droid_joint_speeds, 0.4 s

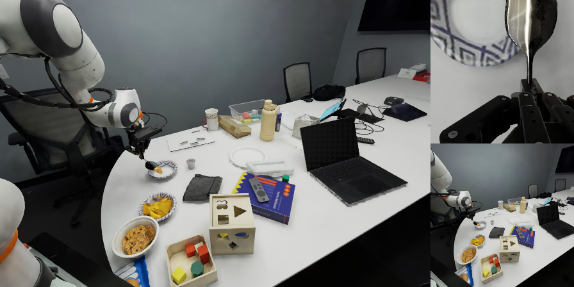R joints 20 38 4 -110 2 152 -59, 570 272 119, 1 8 -100, -98 21 1, 7. Camera 23 -415 646, 77 38 -51, 42 -91 -5

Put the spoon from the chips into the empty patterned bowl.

[0.07, 0.35, -0.04, 0.52, -0.07, -0.23, 0.02, 1.00]
